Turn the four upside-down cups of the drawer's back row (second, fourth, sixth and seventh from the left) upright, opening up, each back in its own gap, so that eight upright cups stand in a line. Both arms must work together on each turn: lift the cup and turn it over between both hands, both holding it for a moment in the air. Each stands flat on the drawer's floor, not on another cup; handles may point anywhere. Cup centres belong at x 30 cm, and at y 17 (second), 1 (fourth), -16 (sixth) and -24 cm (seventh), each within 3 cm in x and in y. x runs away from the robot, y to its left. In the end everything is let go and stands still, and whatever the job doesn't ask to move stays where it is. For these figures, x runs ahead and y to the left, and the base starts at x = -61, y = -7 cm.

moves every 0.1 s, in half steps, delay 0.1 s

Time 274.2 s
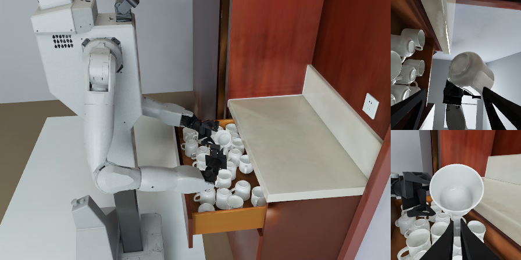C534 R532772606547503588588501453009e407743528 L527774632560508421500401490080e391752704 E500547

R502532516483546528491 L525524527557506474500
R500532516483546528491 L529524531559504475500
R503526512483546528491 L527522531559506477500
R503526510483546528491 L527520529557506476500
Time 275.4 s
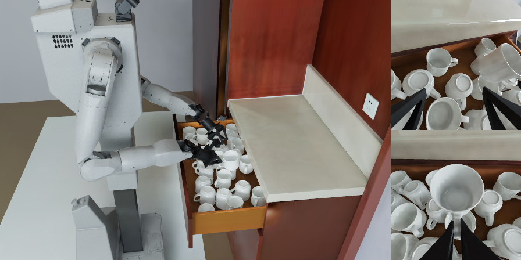C534 R531791609579557525524509403009e387751558 L541789648570555453460475412080e408745726 E500547

R506488497 L504502502510502497500
R506488497 L505496507
R506488497 L505496507
R506490497 L502496504
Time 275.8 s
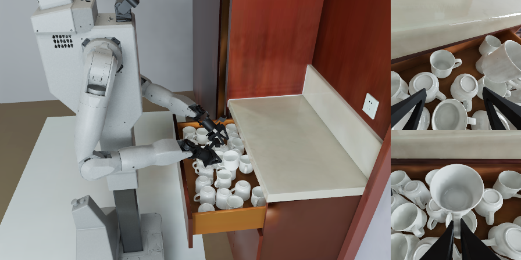C534 R531790609579557524524508403009e387751559 L541789647570555454459479411080e409745726 E500547

R506492497 L502496504
R504492498 L502496504
R504492500 L502496502
R502494500
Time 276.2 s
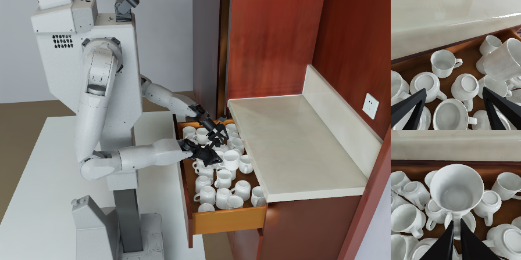C534 R532790608579556524524508403009e388751559 L541789648570556455459479411080e409745726 E500547

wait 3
R512506499500502502491
R523516497497502506491
R537528496497502512491
R545532497496502516491
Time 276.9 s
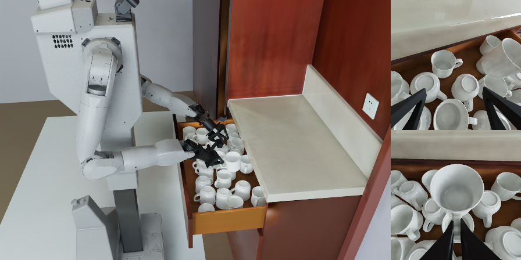C534 R536793607577560522523506403009e392752560 L541789648570556455459480411080e409745726 E500547

R544530499496502514491
R540526501497502512491
R532528500499502512491
R528530501499502512491
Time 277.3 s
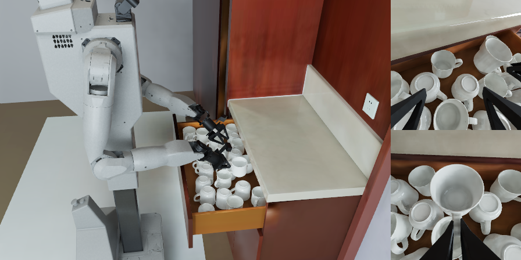C534 R544799606572567519522505403009e401754563 L541789648570556455459480411080e409745726 E500547

R530526501499502510491
R532522504499504510491
R536520504499504508491
R536520506500504504491
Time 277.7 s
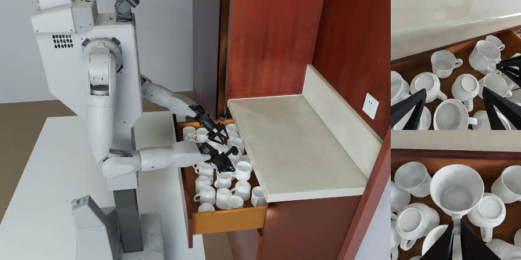C534 R550804606569571517519504402009e409754566 L541789648570556455459480411080e409745726 E500547

R538524506498506502491
R535528508498506502491
R534530516500506502491e540496519
R532528518498504498491e538494516
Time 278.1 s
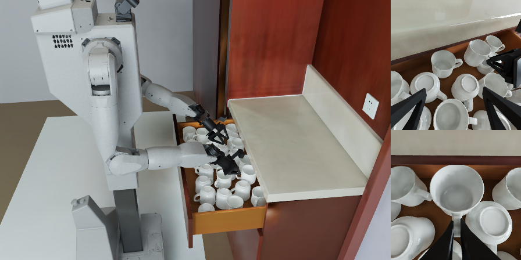C534 R557810606569571512515503401009e416754570 L541789648570556455459480411080e409745726 E500547

R520516514
R512516516500502500491
R510516519
R507516523498502500491
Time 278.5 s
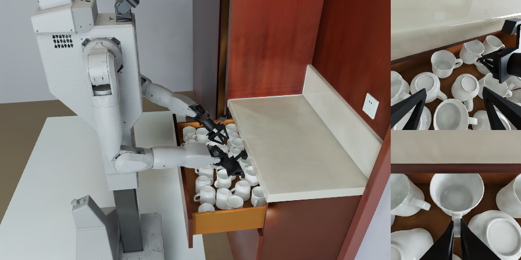C534 R561814609570570511513502401009e421754573 L541789648570556455459480411080e409745726 E500547

R506510519
R504508517
R502508514500502500491
R502508514
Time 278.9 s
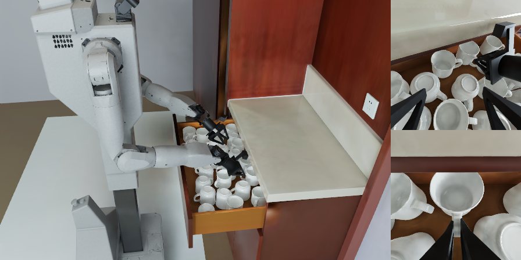C534 R562815611571570510512501401009e422754575 L541789648570556455459480411080e409745726 E500547

R502508518498502500491
R500508516
R501504512
R499500506
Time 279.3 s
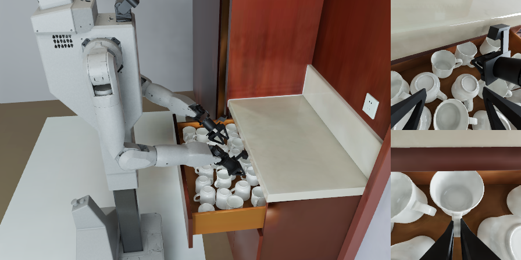C534 R563817613571570508511501401009e423754577 L541789648570556455459480411080e409745726 E500547

hold
R498500504
R498500504
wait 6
R500498500500500500517
R500498500500500500517
R498498500500500500514
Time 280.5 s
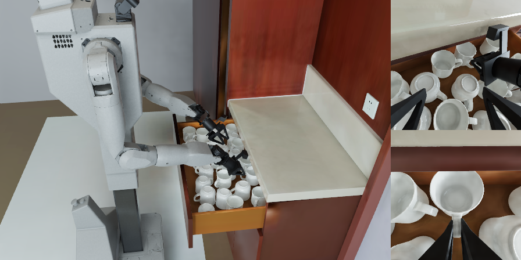C534 R563816614572569508511501401023e423754578 L541789648570556455459480411080e409745726 E500547

R496502500
R494504499
R496504500
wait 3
R486486498
R476474497
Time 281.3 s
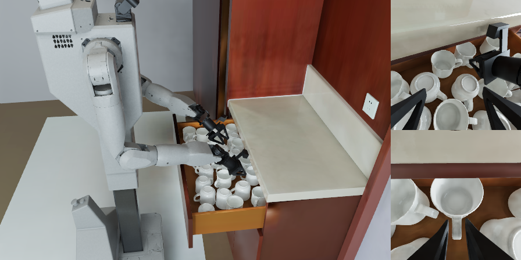C534 R564815614572569508511500401024e421754577 L541789648570556455459480411080e410745726 E500547

R451460492 L502502484502502500500
R427460488 L503504470504504498500
R416452464512500499515 L509508443506506499500
R419448436522504501515 L511510419506506499500
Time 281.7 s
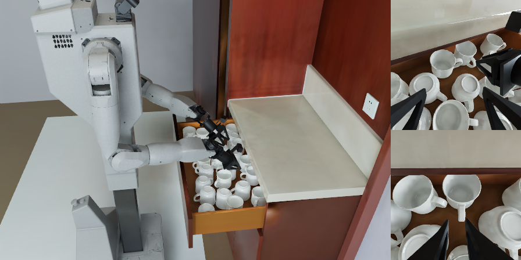C534 R552805615573568511512504401031e411754574 L542791644569557456457483411080e412746723 E500547

R439440402534506498508 L516512393508508497500
R454434392543506497500 L518514377511510495500
R460430391545506497500 L521514372512512497500
R462428393543506497500 L523512372512512497500
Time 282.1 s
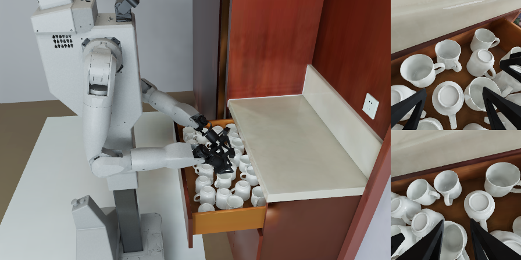C534 R543791593575560526507533406038e395753565 L543797622567560456451491413080e420748710 E500547

R461430401545504497500 L527512374511510495500e548504397
R463430401545506497500 L526516376511510495500e547498393
R466438408538506498500 L532534397506508499500
R471444422534504498500e469482454 L541544422504506500500
